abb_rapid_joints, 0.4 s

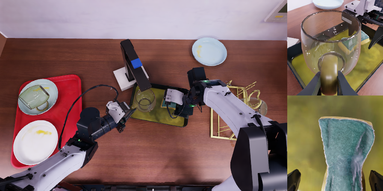R joints 6 112 71 -44 -19 -70, 358 -145 32, 5 33 -94, 98 -19 -2, 74. L joints -19 87 22 41 30 12, 318 50 117, 59 -73 -34, -78 -63 0, 17. Camera 149 -1 707, 36 1 -93, 2 -100 0
T_ROB_R: MoveAbsJ [6.4,112.1,71.4,-43.7,-18.8,-70.2], vmax, fine, tool0;
T_ROB_R: g_MoveTo 74.3;
T_ROB_L: MoveAbsJ [-19.3,87.0,22.4,41.0,29.9,12.5], vmax, fine, tool0;
T_ROB_L: g_MoveTo 17.1;

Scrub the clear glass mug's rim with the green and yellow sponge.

T_ROB_R: MoveAbsJ [5.4,108.5,72.8,-48.3,-18.8,-71.3], vmax, fine, tool0;
T_ROB_L: MoveAbsJ [-19.1,85.8,25.1,34.0,31.4,8.9], vmax, fine, tool0;
T_ROB_L: g_MoveTo 0.0;
